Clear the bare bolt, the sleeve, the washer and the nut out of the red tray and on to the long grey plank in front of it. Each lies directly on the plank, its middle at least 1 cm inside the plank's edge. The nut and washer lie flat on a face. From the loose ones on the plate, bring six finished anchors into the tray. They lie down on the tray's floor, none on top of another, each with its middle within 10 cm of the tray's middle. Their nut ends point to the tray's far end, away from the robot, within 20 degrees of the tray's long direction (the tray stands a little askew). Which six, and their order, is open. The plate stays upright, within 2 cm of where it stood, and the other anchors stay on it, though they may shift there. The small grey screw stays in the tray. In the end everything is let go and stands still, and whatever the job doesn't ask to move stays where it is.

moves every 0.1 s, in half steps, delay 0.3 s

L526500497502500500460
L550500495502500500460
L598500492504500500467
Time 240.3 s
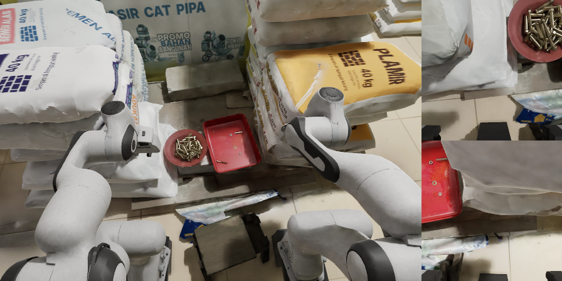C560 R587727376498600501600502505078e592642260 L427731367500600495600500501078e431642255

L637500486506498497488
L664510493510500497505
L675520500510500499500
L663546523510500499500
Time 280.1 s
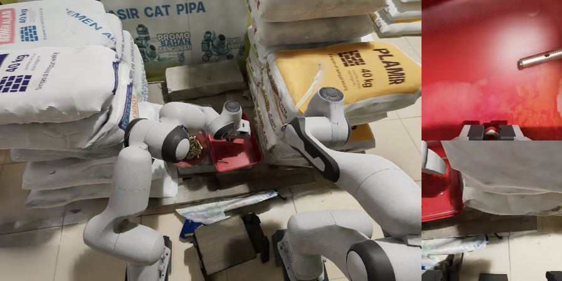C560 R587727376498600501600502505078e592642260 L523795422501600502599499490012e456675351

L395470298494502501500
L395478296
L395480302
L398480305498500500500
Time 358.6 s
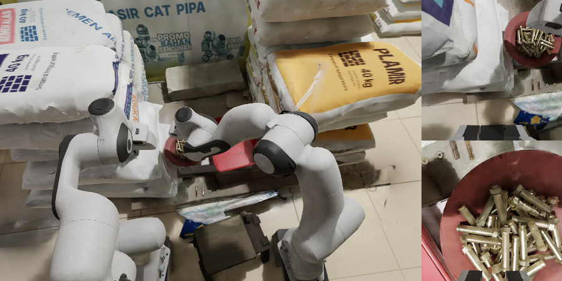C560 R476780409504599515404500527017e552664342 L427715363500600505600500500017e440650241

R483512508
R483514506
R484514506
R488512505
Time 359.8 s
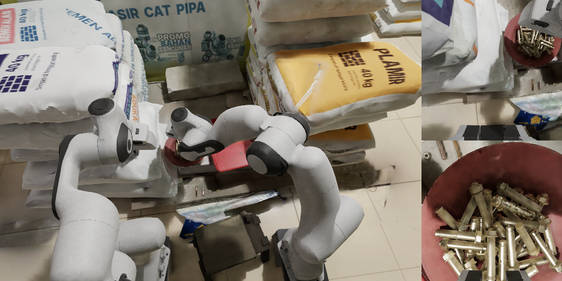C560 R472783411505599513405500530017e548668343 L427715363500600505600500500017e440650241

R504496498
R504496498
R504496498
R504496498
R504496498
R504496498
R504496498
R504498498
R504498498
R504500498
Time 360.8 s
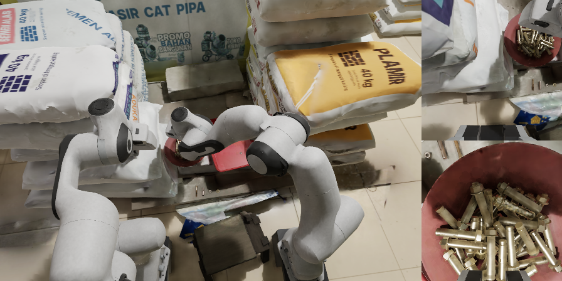C560 R472783411505599513404501529017e548668343 L427715363500600505600500500017e440650241

R504500498
hold
hold
hold
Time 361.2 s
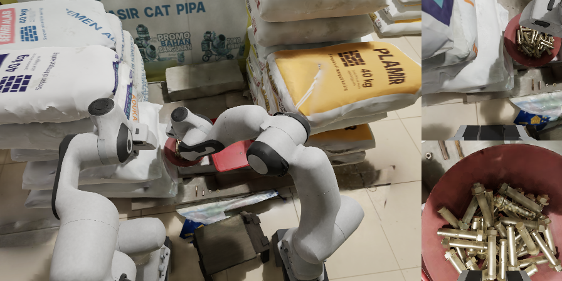C560 R473783411505599513404501529017e548668343 L427715363500600505600500500017e440650241

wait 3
R498504500500500504500
R500506500
R500510498503498508500
R502512498503498512500
R502514498503498514500
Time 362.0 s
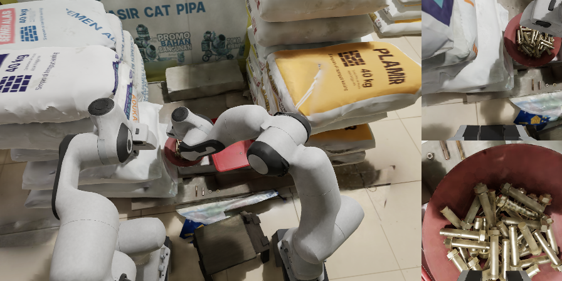C560 R473783411505599513404501530017e548668343 L427715363500600505600500500017e440650241

R504514498505498514500
R504512498503498512500
R502508498503498510500
R500520500503498506500
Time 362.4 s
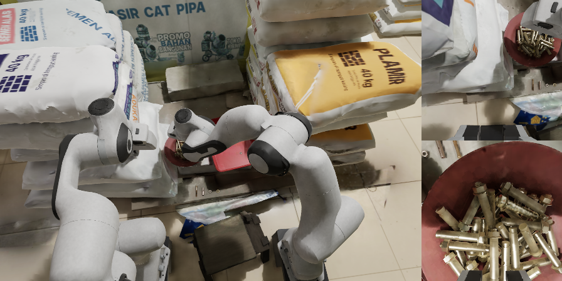C560 R474785411500599514404495529017e549667344 L427715363500600505600500500017e440650241

R496532502
R494538505
R491544509
R489546513
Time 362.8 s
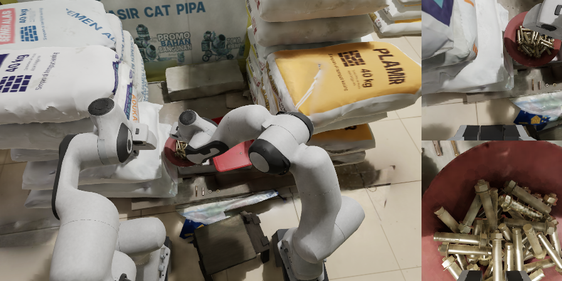C560 R475786410497599515405493529017e550668344 L427715363500600505600500500017e440650241

R488544515
R486542516
R484538518
R484532518504498502500
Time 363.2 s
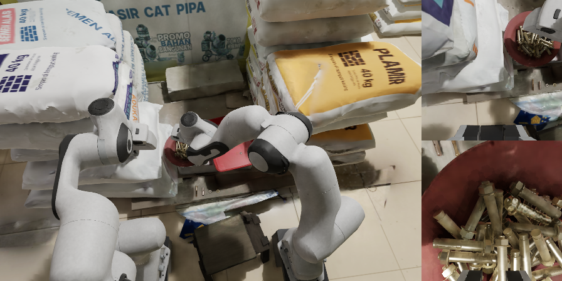C560 R475789410497599514405492529017e549668345 L427715363500600505600500500017e440650241

R482526518506498501500
R482522518506498501500
R482520518506498501500
R482520518506498501500
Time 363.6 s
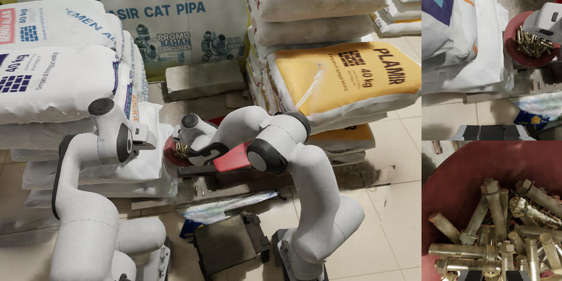C560 R476792409496599514405492529017e549670346 L427715363500600505600500500017e440650241

R482520516506498501500
R483520514
R487516509
R492512505500502500495
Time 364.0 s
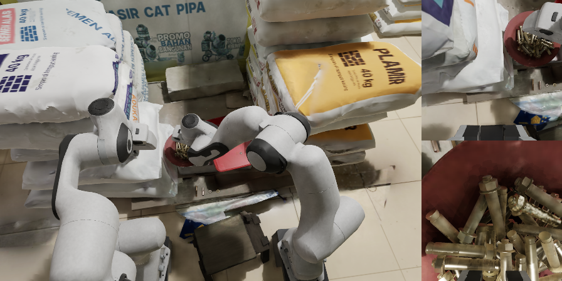C560 R475792410496599515404491528017e549671346 L427715363500600505600500500017e440650241

R500508502500502500495
R504504500500502500494
R506504497500502500495
R504504496498502500495
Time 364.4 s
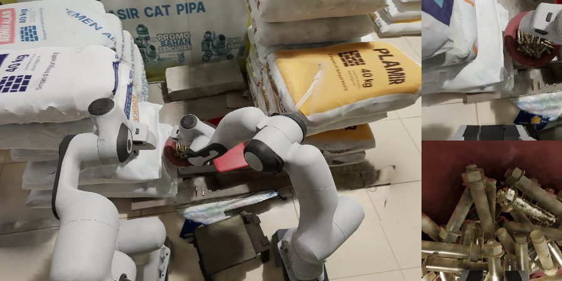C560 R473794412495599516404490527013e547673347 L427715363500600505600500500017e440650241

R504502496498502500495
R504502496498502500495
R504502496498502500495
R503496494498502500506
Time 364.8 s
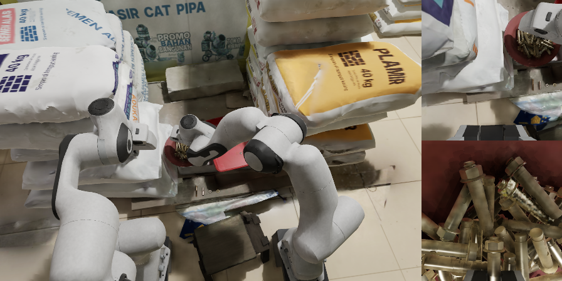C560 R473794412495598517404490527009e547673347 L427715363500600505600500500017e440650241

R505490493
R505482491
R505474491
R505474491
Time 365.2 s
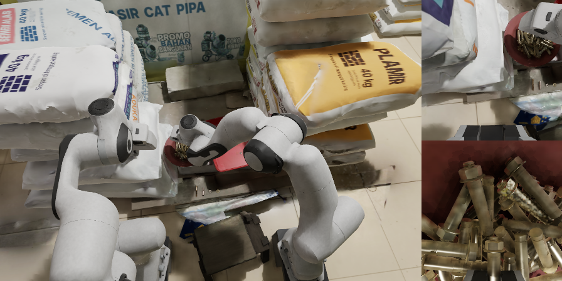C560 R473794412495598517404490528009e547673347 L427715363500600505600500500017e440650241

R505474491
R505474491
R505474491
R505474491
R505476491
R505480493
R504488496
R502496496
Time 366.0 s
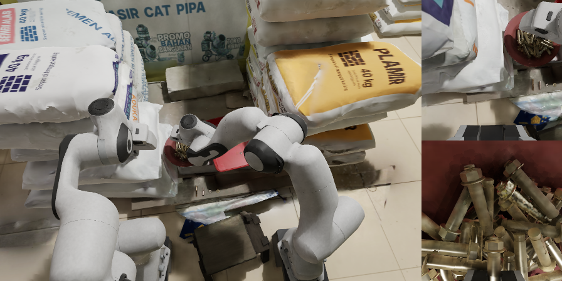C560 R473793412495598517405490528009e548672347 L427715363500600505600500500017e440650241

hold
R498506500
R498506502
R496504504
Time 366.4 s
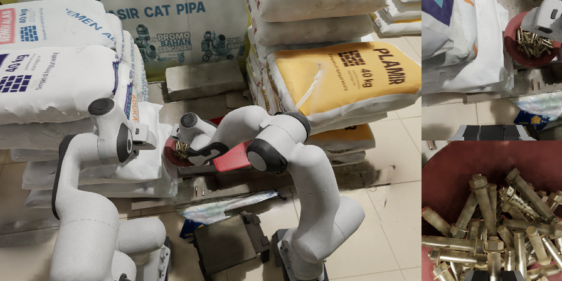C560 R474790411495599516405491529009e549670346 L427715363500600505600500500017e440650241

R496504504
R496504504
R496504504
R496504504
R496504504
R496504504
R496504504
R496504504
R496504504
R496504504
R496502504
R498502502
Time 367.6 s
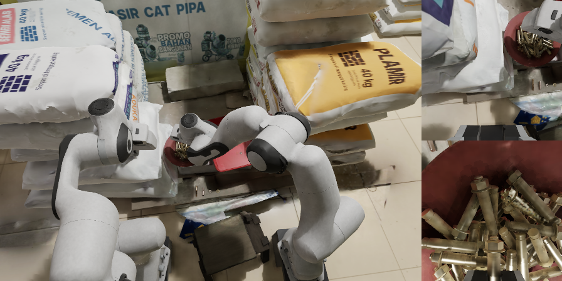C560 R474790411495599516405491528009e549670346 L427715363500600505600500500017e440650241

hold
hold
hold
hold
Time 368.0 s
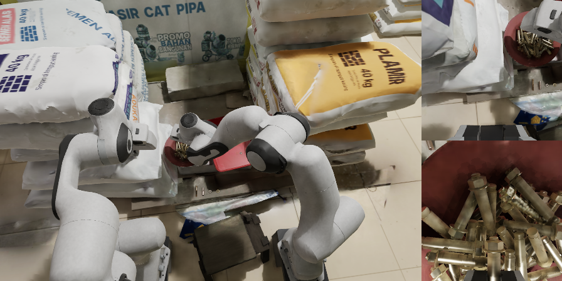C560 R474791411495599516405491528009e549670346 L427715363500600505600500500017e440650241

R504476498500502500500
R508454497500506500500
R538446498494540501500
R570442497490574501500
R602452496484606502500
R622464493484622502500
R632474488483630506500
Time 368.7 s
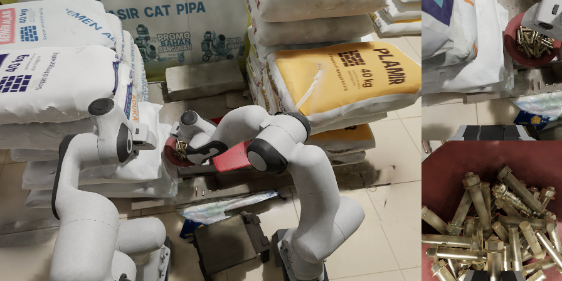C560 R475788413495599514410490542009e550669345 L427715363500600505600500500017e440650241

R633480486485634508500
R633482484487636511500
R629482487491636515500
R627480487496636517500
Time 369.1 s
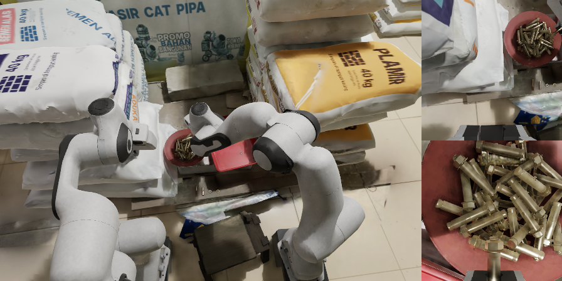C560 R488785415497600507445492583009e553664343 L427715363500600505600500500017e440650241

R625480485498636518500
R625478485502636518500
R623478483506636517500
R623486483510636517500
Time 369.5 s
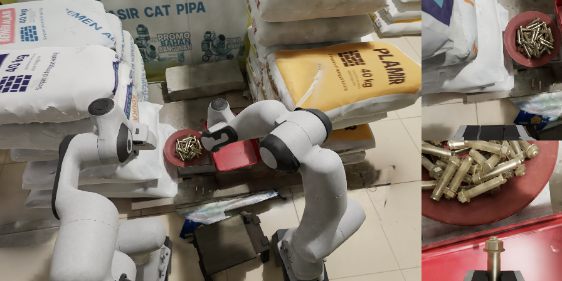C560 R508786417492600505519497598009e559659341 L427715363500600505600500500017e440650241

R621496482512636517500
R602532479511618513500
R584566477511600511500
R550574479507566505500
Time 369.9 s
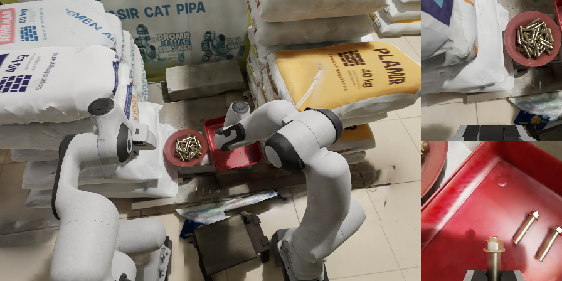C560 R524786419490599513572498570009e561656340 L427715363500600505600500500017e440650241

R527578485504538502500
R507562491502520502500
R496542496502512502500
R492526501502510504500
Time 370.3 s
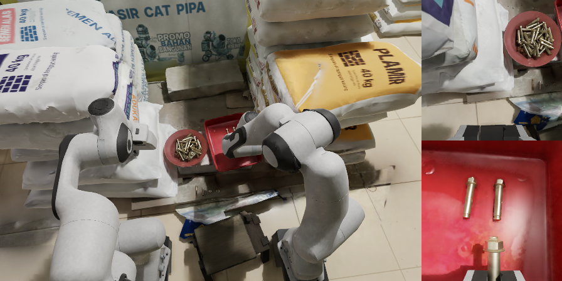C560 R537795417494597522596500529009e559659342 L427715363500600505600500500017e440650241

R494516503502508504500
R496508502502508504500
R496504500502508504500
R496500500502508502500
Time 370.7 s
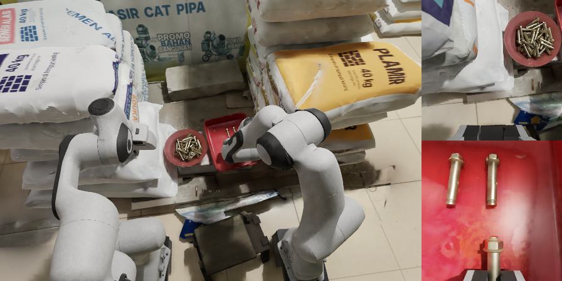C560 R537801417495597522596499527009e557663345 L427715363500600505600500500017e440650241

R496500500502506502500
R496500500500506502500
R496500498500506502500
R498500498500506502500
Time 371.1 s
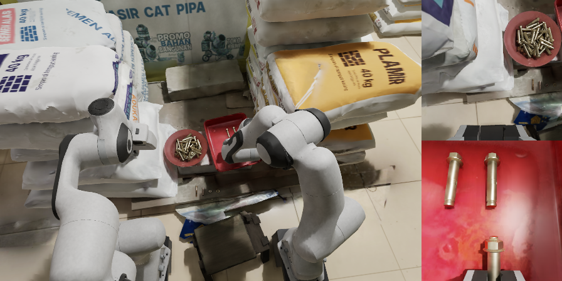C560 R537802417494597523596499527009e557664346 L427715363500600505600500500017e440650241

hold
hold
hold
hold
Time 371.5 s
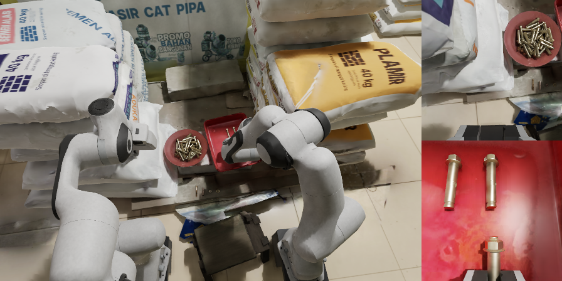C560 R537802417494597523597500524009e557664346 L427715363500600505600500500017e440650241

hold
R502500500500500500514
R502500500500500500510
R500500498500500500507
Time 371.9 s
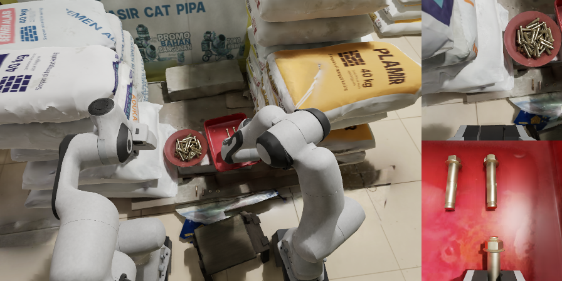C560 R537802417494597523597500524009e557664346 L427715363500600505600500500017e440650241

hold
hold
hold
hold
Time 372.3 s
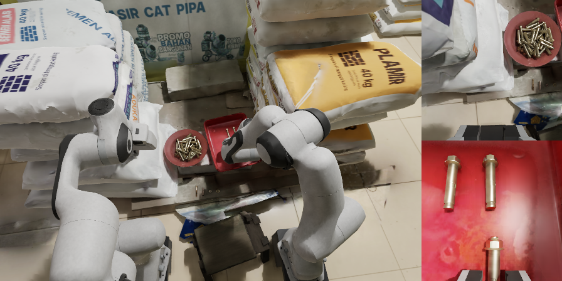C560 R537802417494597523597500523017e557664346 L427715363500600505600500500017e440650241

R502476500
R502452500
R491410495498500500500
R483368490494502501500
R436370464478506500500
R393386441464512502500
R357424424456516505500
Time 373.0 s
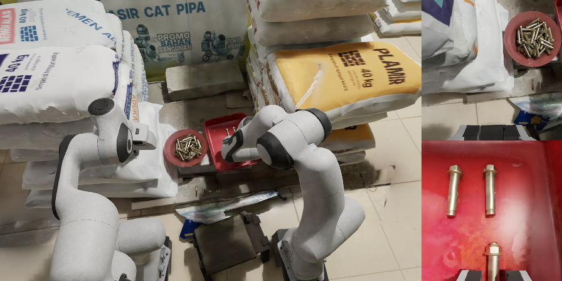C560 R536798419494597524597500523018e557662343 L427715363500600505600500500017e440650241

R342456428452518505500
R341480438452520503500
R342494446450522505500
R336502451450524507507
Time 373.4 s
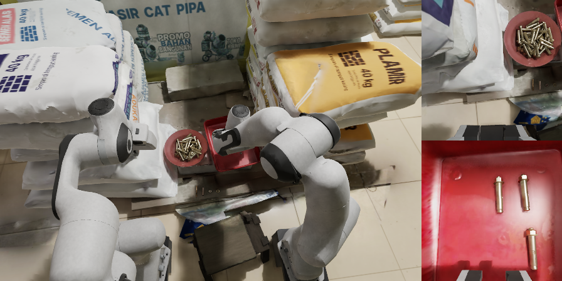C560 R518783410493600506599506515018e556654332 L427715363500600505600500500017e440650241

R328508451453524509507
R337514456461518508500
R347516461471514507500
R380516470481508506500
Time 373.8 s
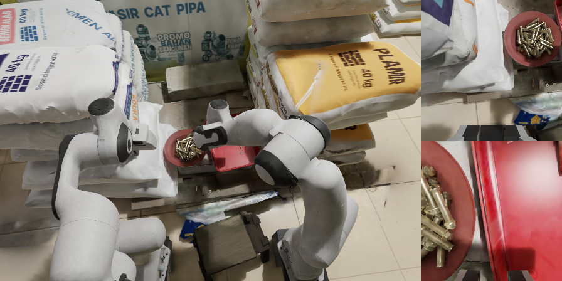C560 R496781401490598484599510502024e550657332 L427715363500600505600500500017e440650241

R407512475486504503500
R440504484490502503500
R463494490492500503500
R477488492492500505500
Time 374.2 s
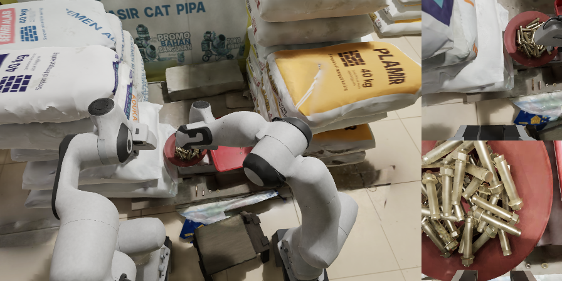C560 R478785396487596475599512495024e544663334 L427715363500600505600500500017e440650241

R481486492492500505500
R483486492492500505500
R483486492492500503500
R487488493494498503500
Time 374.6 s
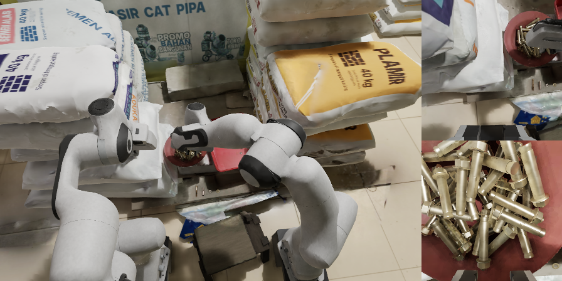C560 R475786396487596474599512494024e542666335 L427715363500600505600500500017e440650241

R491492495
R496498498
hold
hold
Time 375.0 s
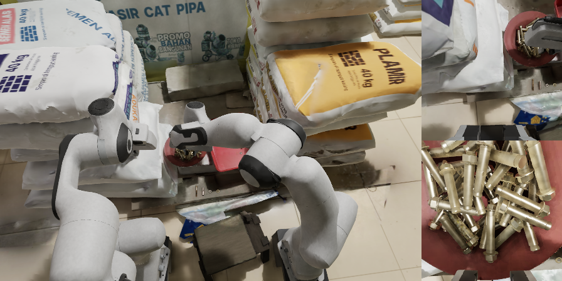C560 R473784395486595471599513493024e542666335 L427715363500600505600500500017e440650241

R502504502
R502502502
hold
hold
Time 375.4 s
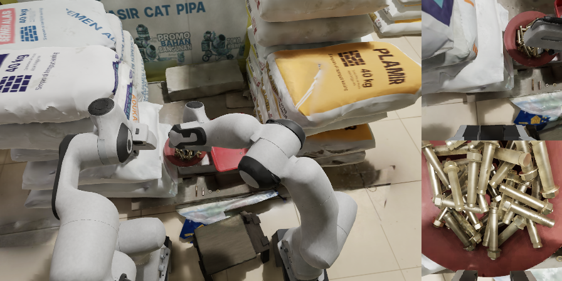C560 R473784394486595471599513493024e541666334 L427715363500600505600500500017e440650241

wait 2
R498518496
R495538492500498500500
R493548491
R489552491
R487544493
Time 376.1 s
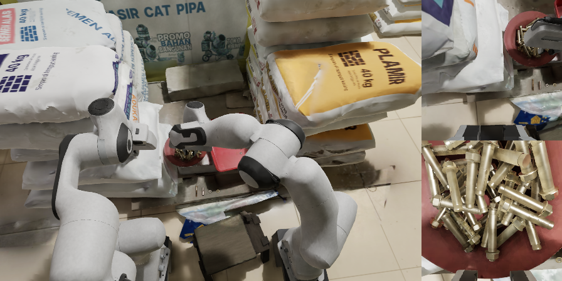C560 R473785394486595471599513494024e541667335 L427715363500600505600500500017e440650241

R487532495
R488522497
R490514499504502504500
R490512499504502504500
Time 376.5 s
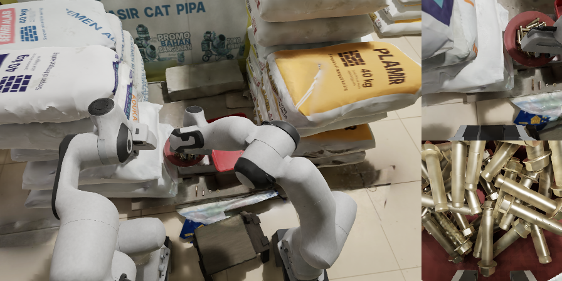C560 R473792392488594470599512495024e539670335 L427715363500600505600500500017e440650241

R490512497
R492510497
R492508499
R492506499
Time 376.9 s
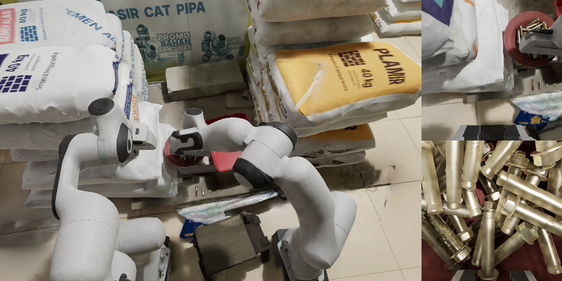C560 R472794392487595470599512495024e538671336 L427715363500600505600500500017e440650241

R494504501
R492504501
R492504501
R494504499
